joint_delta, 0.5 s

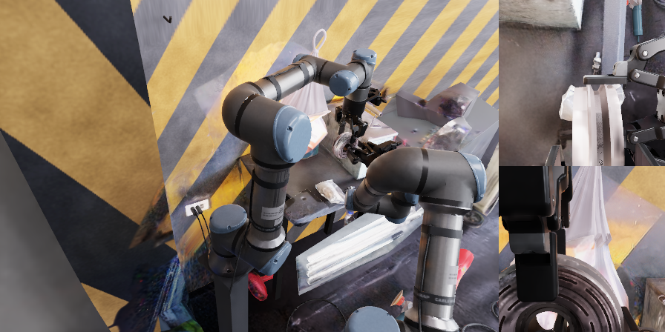R joints -57 -133 -105 57 131 0, 565 170 230, 27 96 0, 96 -27 -1, 44. L joints -83 -94 -91 -85 90 23, 535 179 271, 0 0 -100, -27 -96 0, 61. Camera -487 -323 1041, 55 54 -64, 70 -71 0

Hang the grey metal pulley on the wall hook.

R500500500500500500460 L500499484517500500444
